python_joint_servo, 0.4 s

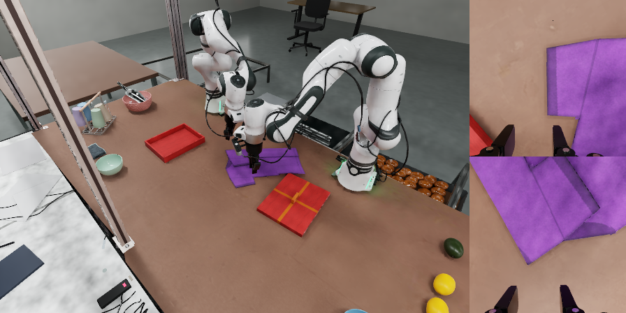R joints 42 18 18 -111 -10 116 -48, 296 -66 161, -6 -23 -97, 91 39 -15, 41. L joints -41 8 -3 -134 1 141 -14, 373 176 127, -1 1 -100, -51 -86 0, 37. Camera 1082 759 972, -54 -54 -64, -71 71 0
right.servo_j([0.737, 0.316, 0.306, -1.945, -0.175, 2.017, -0.840])
right.gripper.move(0.041)
left.servo_j([-0.714, 0.146, -0.049, -2.334, 0.024, 2.465, -0.248])
left.gripper.move(0.037)

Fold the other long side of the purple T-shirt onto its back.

right.servo_j([0.669, 0.143, 0.261, -2.171, -0.073, 2.129, -0.714])
right.gripper.move(0.040)
left.servo_j([-0.734, 0.195, -0.051, -2.308, 0.032, 2.505, -0.303])
left.gripper.move(0.036)
